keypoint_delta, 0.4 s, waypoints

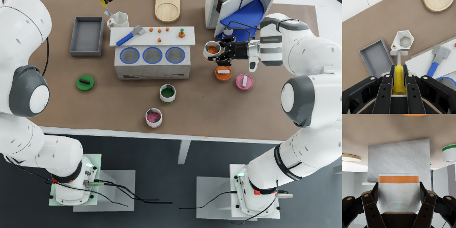R 186 968 683, -89 40 22, -25 -1 -97, 70. L -259 805 815, -4 96 27, 90 15 -42, 18. Camera 1094, 1 93 37, 100 -1 0

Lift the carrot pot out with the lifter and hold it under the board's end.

R475538580494502466511503544 L410571541493492524521501498
